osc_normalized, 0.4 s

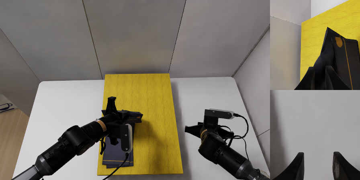R 257 -278 226, 56 -31 -77, -24 -95 21, 29. L 274 40 316, 60 -57 -57, -69 -1 -72, 11. Camera -12 15 941, 53 -1 -85, -2 -100 0

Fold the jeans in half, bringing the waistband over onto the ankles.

[0.000, 0.000, 0.000, 0.000, 0.000, 0.000, 0.40, 0.004, 0.000, -0.004, -0.003, 0.006, -0.001, 1.00]
